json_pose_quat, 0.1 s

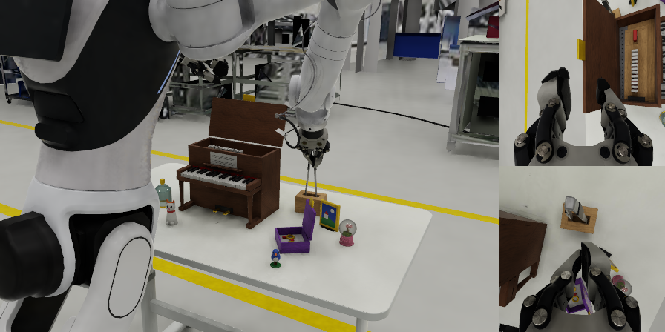R 492 -230 175, 48 15 -86, 29 -96 -1, 0. L 497 79 385, 37 -70 -61, -86 -1 -51, 33. Camera -658 -730 565, 81 50 -31, 52 -85 0
{"right": {"position": [0.492, -0.230, 0.175], "rotation": [0.042, -0.955, -0.142, -0.257], "gripper": 0.000}, "left": {"position": [0.497, 0.079, 0.385], "rotation": [0.086, 0.565, -0.697, 0.434], "gripper": 0.033}}

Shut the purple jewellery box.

{"right": {"position": [0.470, -0.254, 0.157], "rotation": [0.057, -0.948, -0.183, -0.255]}, "left": {"rotation": [0.086, 0.565, -0.697, 0.433], "gripper": 0.034}}
